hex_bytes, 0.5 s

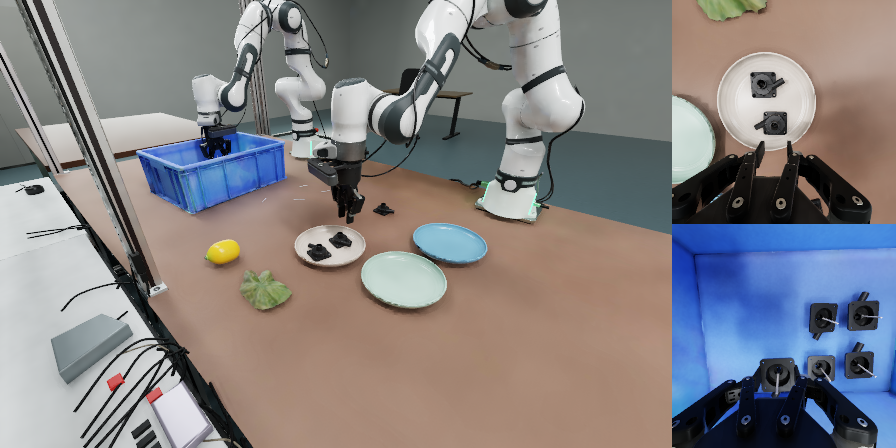R -528 404 1278, -1 100 -1, -61 -1 -79, 54. L 28 396 745, -1 100 4, -52 -4 86, 40. Camera 479, 0 49 87, 100 0 0

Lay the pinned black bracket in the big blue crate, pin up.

8047FE8E6800800800D887FF7FE8897FD8078058DD
